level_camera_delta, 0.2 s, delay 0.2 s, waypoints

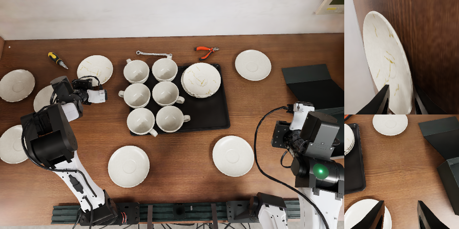R 325 679 216, 14 75 65, 99 -4 -16, 36. L -359 894 476, 11 59 80, -8 81 -59, 28. Camera 920, -1 94 35, 100 1 0

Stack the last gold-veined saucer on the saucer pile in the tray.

R500500500500500500501 L500500501500500501472
